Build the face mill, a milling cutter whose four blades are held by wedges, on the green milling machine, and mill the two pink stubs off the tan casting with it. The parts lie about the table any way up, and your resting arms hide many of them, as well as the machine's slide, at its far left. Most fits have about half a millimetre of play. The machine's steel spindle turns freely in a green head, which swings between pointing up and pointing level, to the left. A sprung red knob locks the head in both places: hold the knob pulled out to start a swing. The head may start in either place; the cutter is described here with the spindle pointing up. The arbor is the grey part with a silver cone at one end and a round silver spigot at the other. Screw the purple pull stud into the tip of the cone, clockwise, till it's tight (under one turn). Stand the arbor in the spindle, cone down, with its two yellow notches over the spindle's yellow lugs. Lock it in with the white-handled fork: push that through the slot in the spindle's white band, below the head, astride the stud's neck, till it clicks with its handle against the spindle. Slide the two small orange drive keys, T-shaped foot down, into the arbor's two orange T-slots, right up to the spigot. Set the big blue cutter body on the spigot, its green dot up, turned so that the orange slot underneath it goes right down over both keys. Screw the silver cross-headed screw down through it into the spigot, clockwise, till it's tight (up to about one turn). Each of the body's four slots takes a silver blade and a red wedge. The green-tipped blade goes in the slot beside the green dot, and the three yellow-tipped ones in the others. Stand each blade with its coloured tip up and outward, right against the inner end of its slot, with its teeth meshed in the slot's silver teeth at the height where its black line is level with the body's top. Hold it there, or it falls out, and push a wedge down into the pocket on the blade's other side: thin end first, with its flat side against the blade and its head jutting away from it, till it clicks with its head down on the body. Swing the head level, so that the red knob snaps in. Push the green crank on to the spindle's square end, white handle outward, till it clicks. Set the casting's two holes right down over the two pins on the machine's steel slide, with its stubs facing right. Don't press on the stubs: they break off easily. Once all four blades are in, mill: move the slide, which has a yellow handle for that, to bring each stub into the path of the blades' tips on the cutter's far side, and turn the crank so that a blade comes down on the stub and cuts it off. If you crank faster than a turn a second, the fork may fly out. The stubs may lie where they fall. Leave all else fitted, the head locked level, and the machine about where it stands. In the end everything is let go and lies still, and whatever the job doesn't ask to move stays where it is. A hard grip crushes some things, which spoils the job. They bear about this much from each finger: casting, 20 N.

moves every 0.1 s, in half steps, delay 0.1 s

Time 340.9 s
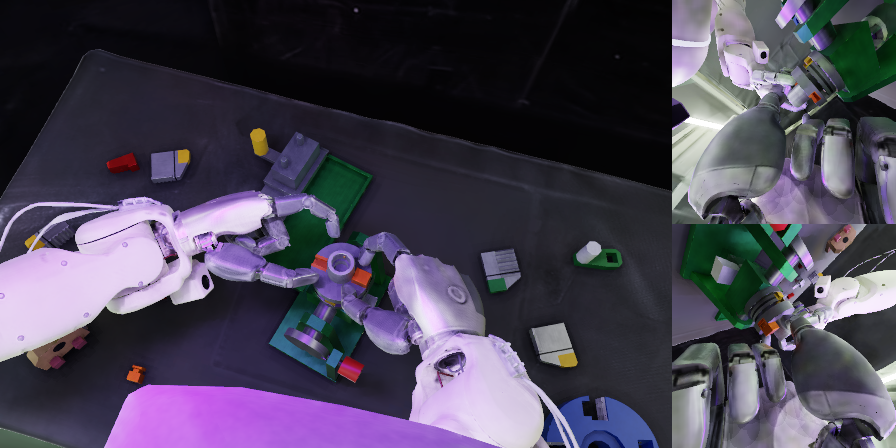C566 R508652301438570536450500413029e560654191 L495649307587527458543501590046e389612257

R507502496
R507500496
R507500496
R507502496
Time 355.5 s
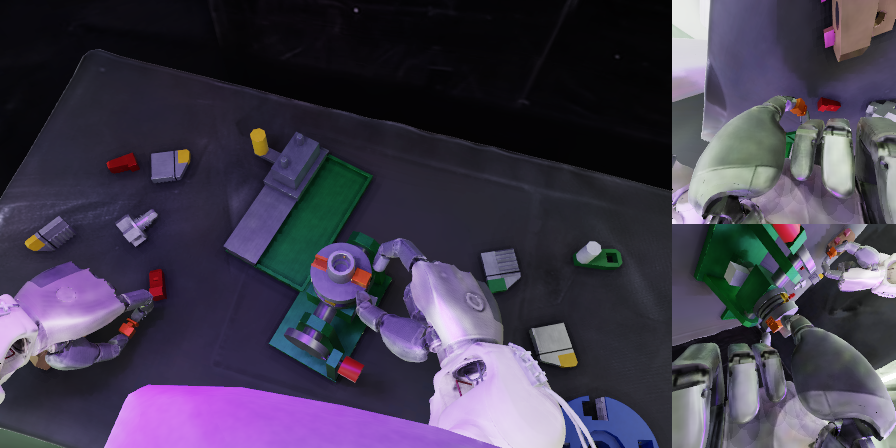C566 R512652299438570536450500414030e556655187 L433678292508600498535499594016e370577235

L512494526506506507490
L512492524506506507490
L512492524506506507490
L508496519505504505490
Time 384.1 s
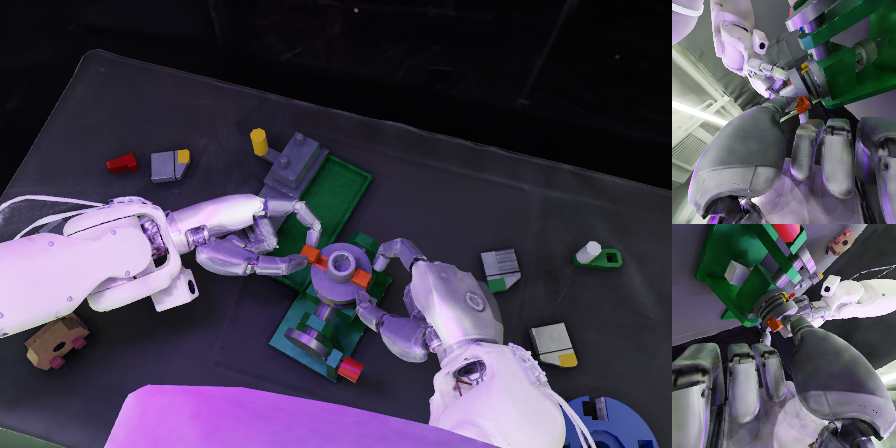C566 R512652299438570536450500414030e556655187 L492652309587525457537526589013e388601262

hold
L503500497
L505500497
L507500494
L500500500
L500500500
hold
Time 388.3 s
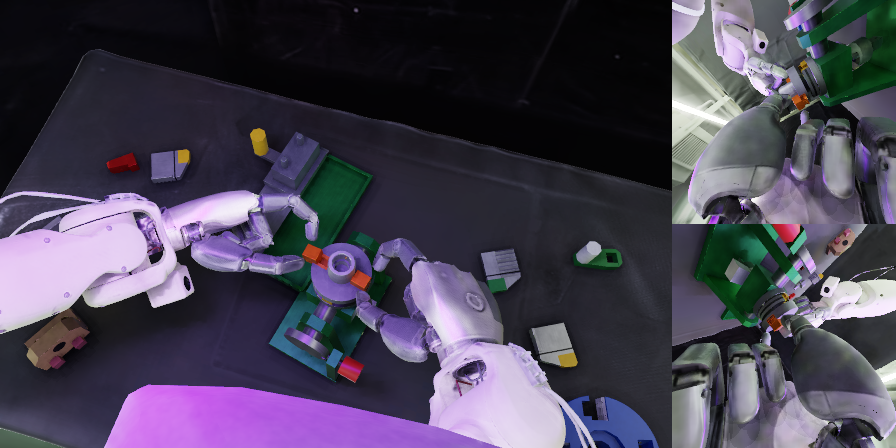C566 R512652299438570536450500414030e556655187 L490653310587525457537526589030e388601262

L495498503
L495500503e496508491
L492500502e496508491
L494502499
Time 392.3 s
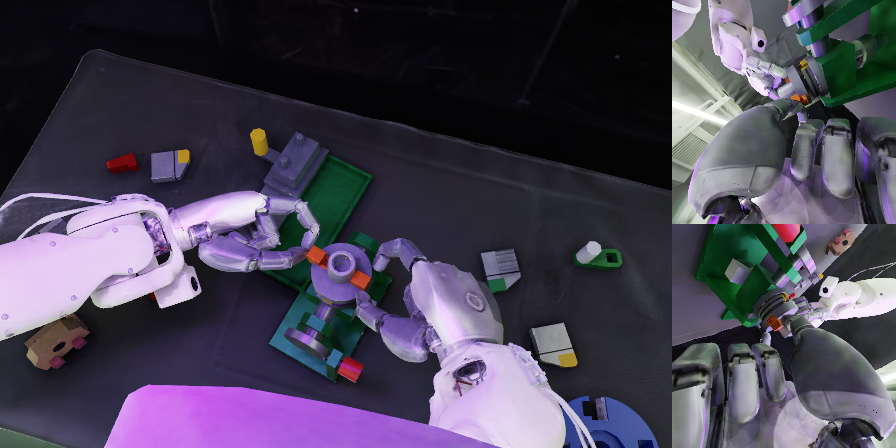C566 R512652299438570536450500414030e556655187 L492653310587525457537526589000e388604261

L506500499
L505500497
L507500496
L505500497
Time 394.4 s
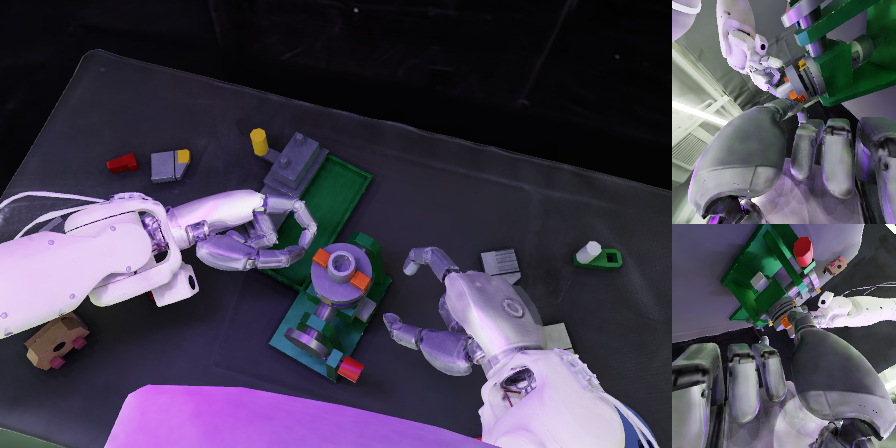C566 R522652294440575529459503409059e564652184 L491653310587525457537526589000e388604261

R524508488499492496505
R524508488499492496500
R524510488499494494500
R524510488499494494500
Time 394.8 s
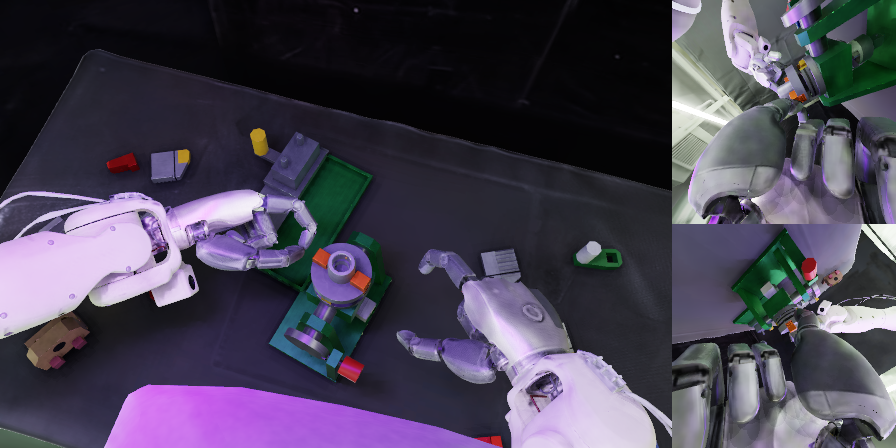C566 R527654292441577525465503406071e570650182 L491653310587525457537526589000e388604261

R519506492499494496500
R519506492499494496500 Le498508492
R522508489499492494500 Le498510492
R524510488499492494500e535480492
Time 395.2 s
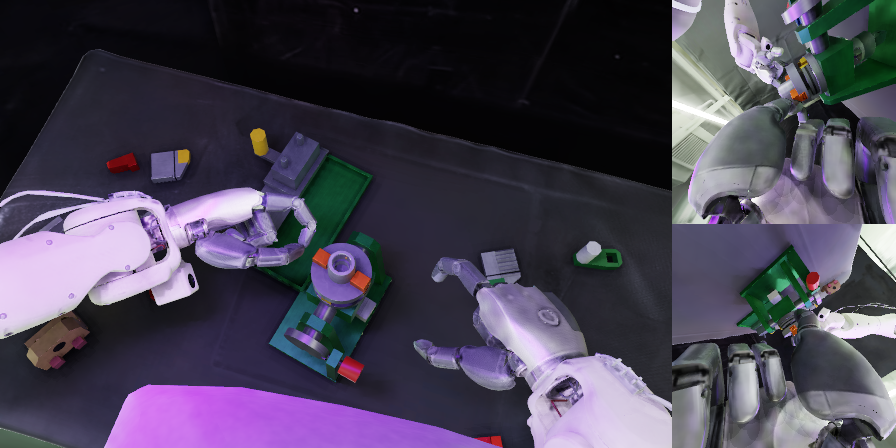C566 R532656290443579522470504405071e575648181 L491653311587525457536525590000e388605261

R524508488499492496500
R524508488499494494500
R524508488499494494500
R524510488501492496500
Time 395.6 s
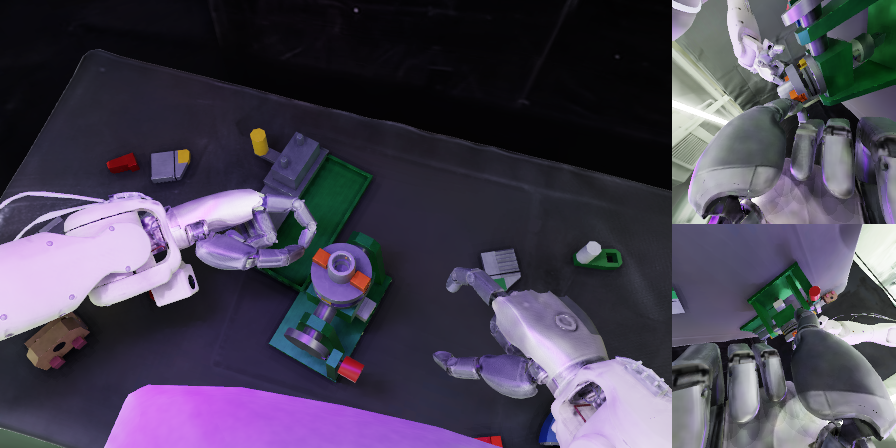C566 R537657287445582518475504403071e581644179 L491653310587525457536526590000e388605260

R517508492501494496500
R519506492499494496500
R523506491499494496500
R524508488499494494500
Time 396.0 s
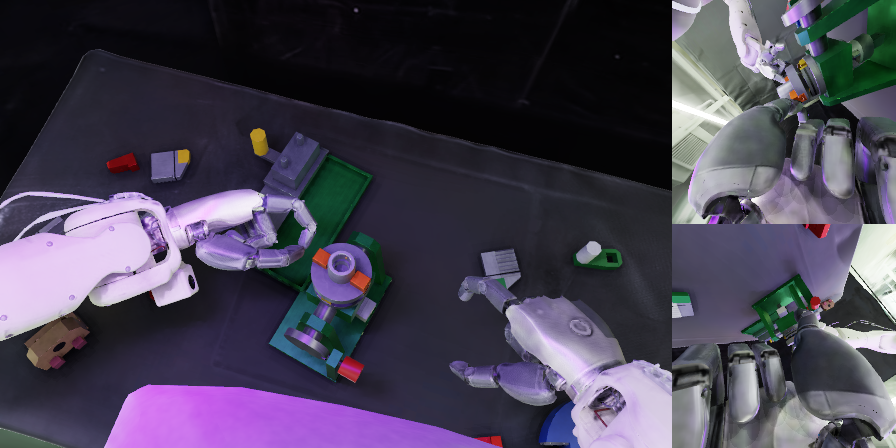C566 R541659285447583515480505402071e585640177 L491653310587525457536526590000e388605260

R524508488499492494500
R525508490499492494500
R525508490501492494500
R526508488501492496500e527472492
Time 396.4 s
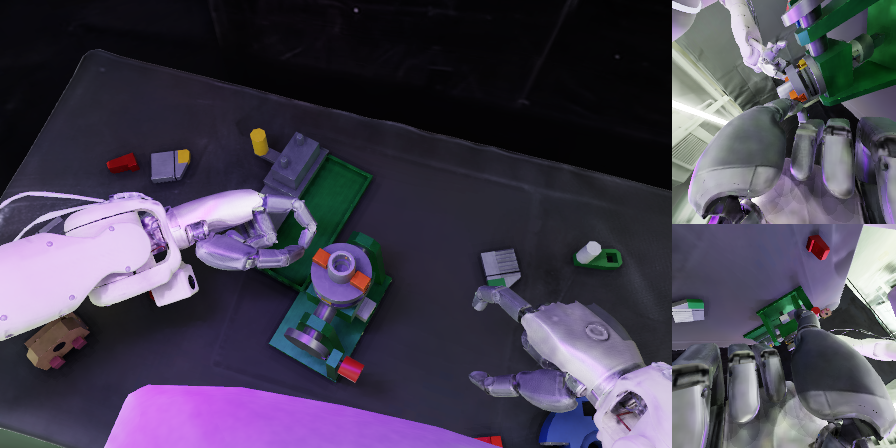C566 R546661283450586511486505401071e589637176 L491653310587525457536526589000e388606260

R519508492
R519508492499496496500
R522508489499494494500
R524508488499492494500
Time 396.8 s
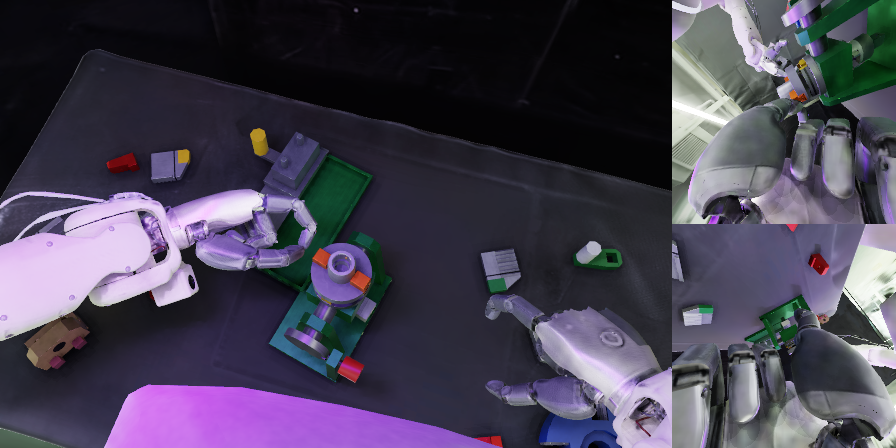C566 R551663281452587509491505401071e593632175 L491653310587525457536526589000e388606260

R524508488499492494500 Le498508492
R525508490499492494500 Le498510492
R525508490501492494500
R525506490501494494500
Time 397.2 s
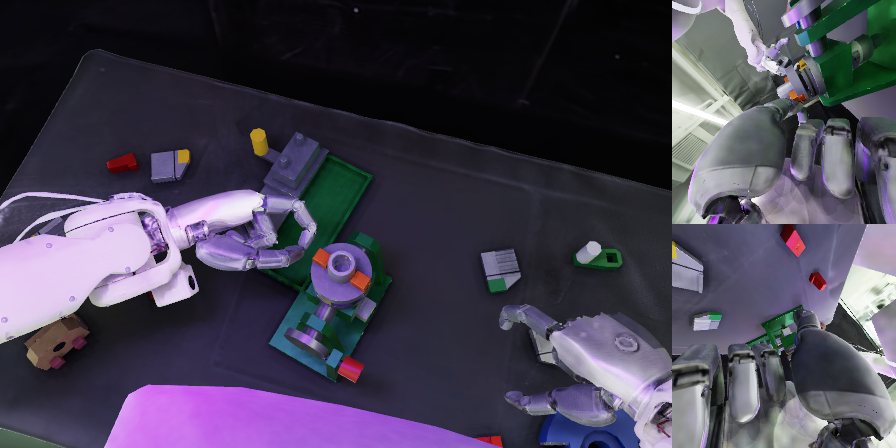C566 R556664278455589505497505400071e597628174 L491653310587525457537526589000e388607260

R517506492499496496500
R519506492499494496500e518474500
R522508489499492496500e522466499
R524508488499492496500
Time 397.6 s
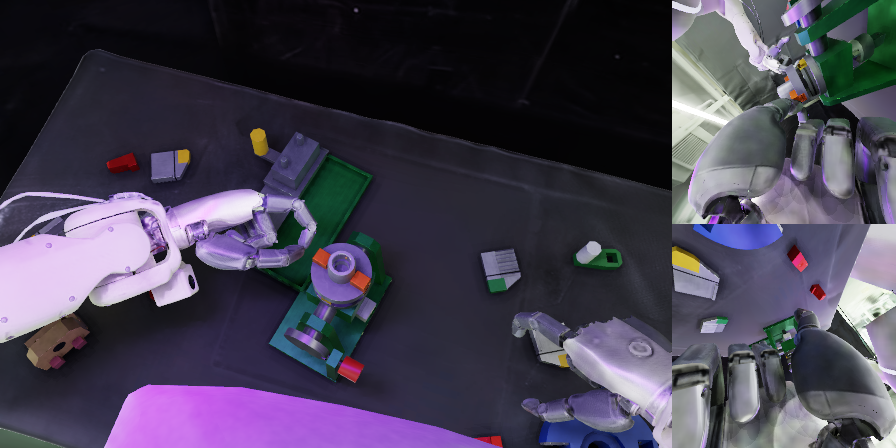C566 R560666277458591503502504400071e600624174 L491653310587525457536526590000e388607259

R524508488499492494500
R524508488501494494500
R524508488501494496500
R524510488499492494500e524458505
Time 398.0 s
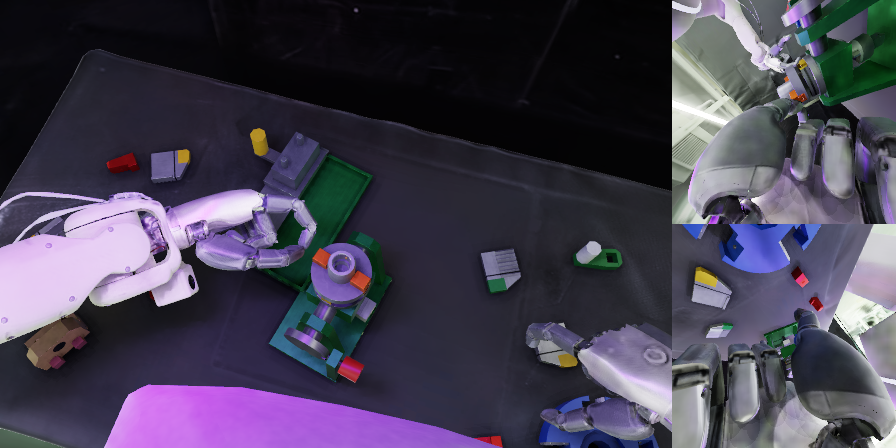C566 R566667274461592501507504400071e603618173 L491653310587525457536526589000e388607259

R519506492499494496500e525458509
R519506492499494496500
R520508489499492494500
R524508488499492494500
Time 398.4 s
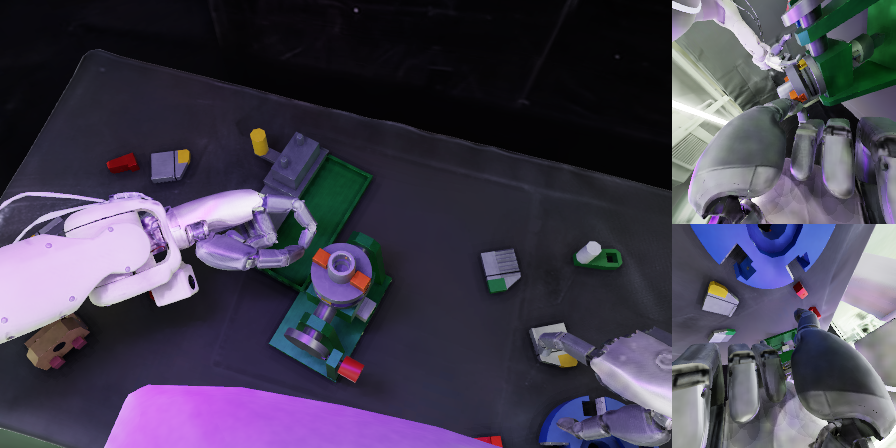C566 R570669272464593498513503401071e607612174 L491653310587525457536526589000e388607259

R524510488499494496500e516462507
R523510491501494496500e519456510
R525508490501492494500
R520506489499494494500
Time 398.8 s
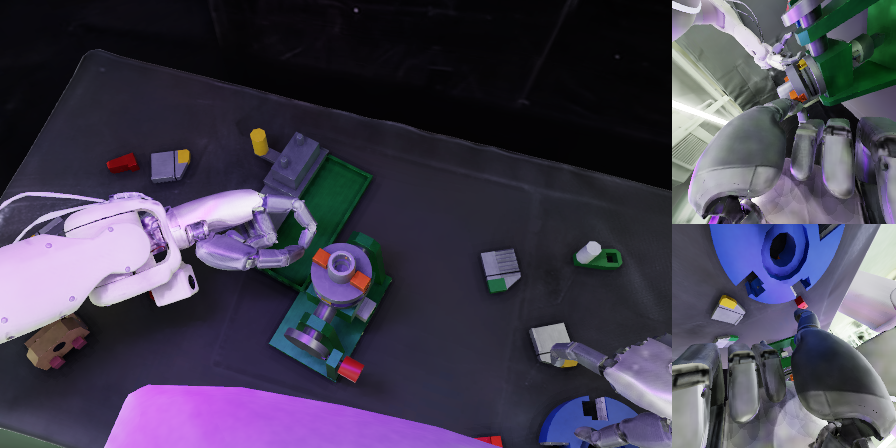C566 R575671270468595496518502402071e609606175 L491653310587525457536526589000e388607259

R519506492499494496500
R511504495
R505506497e508478508
R507510494500498498500e508476510 Le498508492
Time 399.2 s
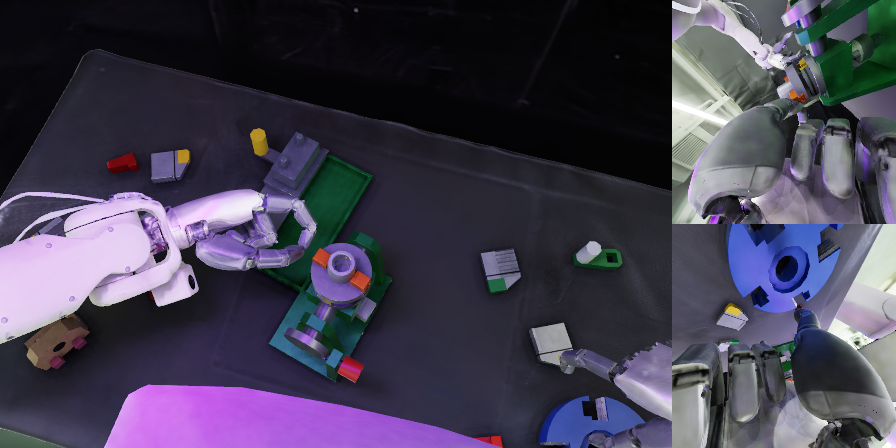C566 R578672268470595495521501402071e610603176 L491653310587525457536526589000e388607259

R511510495499496496500 Le498510492
R509510496
R507508496500498498500
R505508497500496498500e503488505
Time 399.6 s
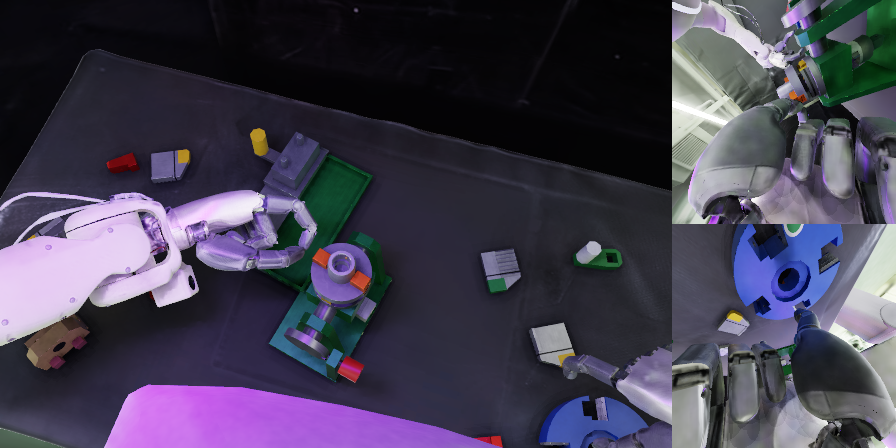C566 R580675267472596494523500403071e611601177 L491653310587525457537526589000e387608259

R505506497e504488507
R508504498502498498500
R505506497
R503504497
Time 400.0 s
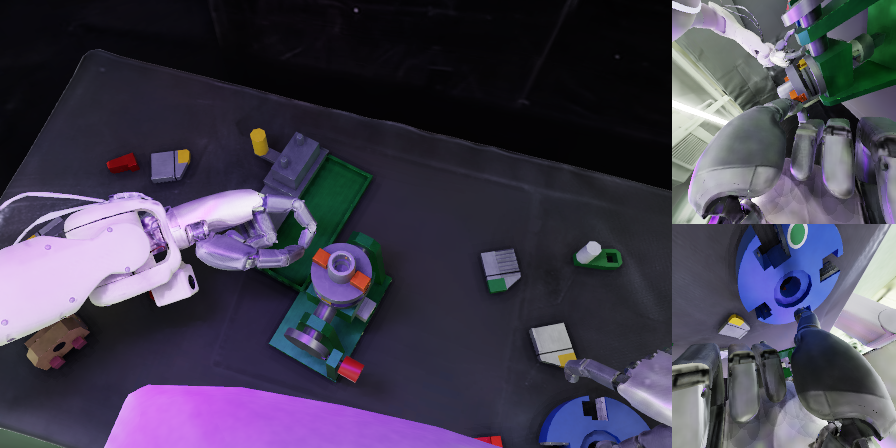C566 R581676266473596493525500403071e611600178 L491653310587525457536526590000e387608259

R503504497500498498500
R505506497
R503506497
R503506497500498500500
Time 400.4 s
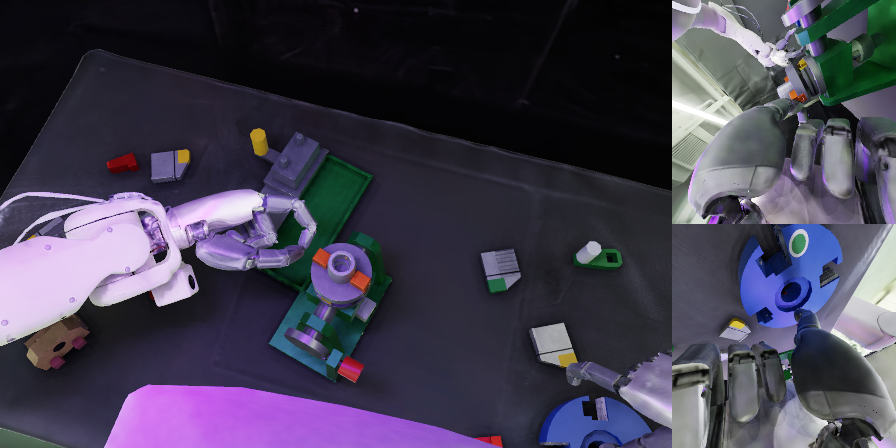C566 R582677266474596493526500403071e611600178 L491653310587525457536526589000e387608258

R503506497
R504504499500498498500e504488507
R503504497e504486507
R506500501
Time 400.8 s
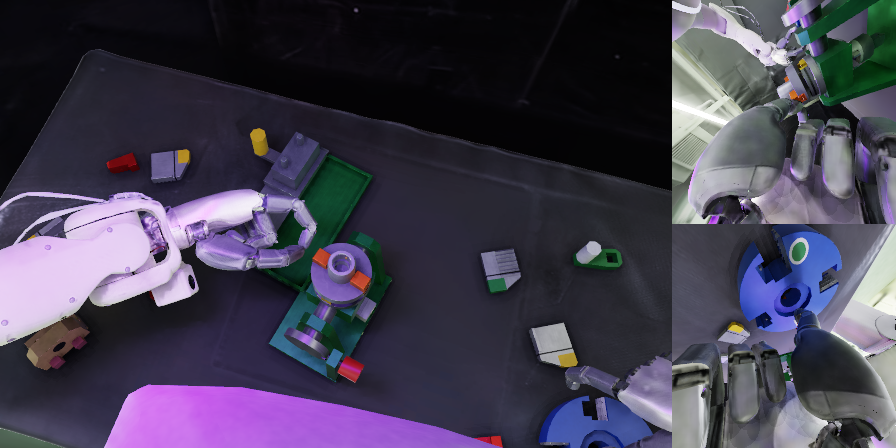C566 R582679265474596492527499404071e612600178 L491653310587525457536526589000e387608258

R503504497500498500500
R502504500
hold
hold
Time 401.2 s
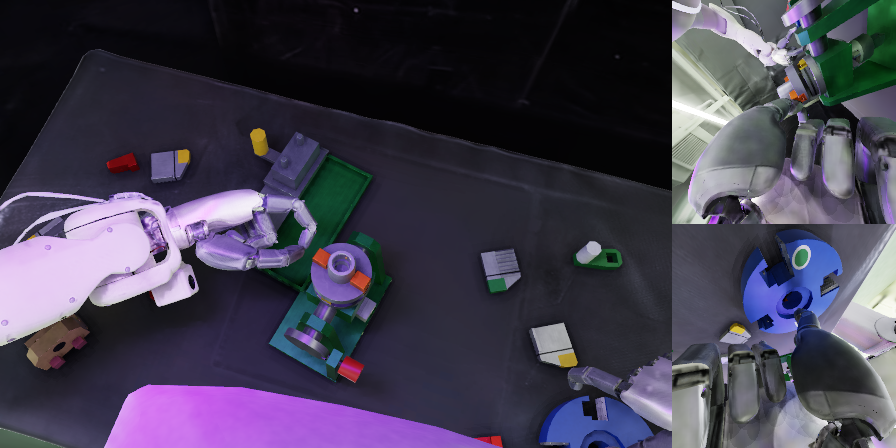C566 R584679265475597492528499404071e612600179 L491653310587525457536526589000e387608258

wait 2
R502506500
R502512500500498498500
R502512500
R502510500
